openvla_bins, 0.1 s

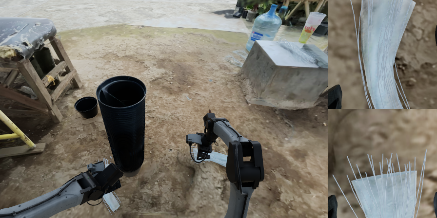R 190 229 903, -29 66 69, 9 -70 71, 98. L -273 346 749, -20 31 93, 91 -29 29, 98. Camera 861, 3 -70 -71

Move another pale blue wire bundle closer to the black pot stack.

128 128 128 128 128 128 254 129 129 129 128 127 127 255
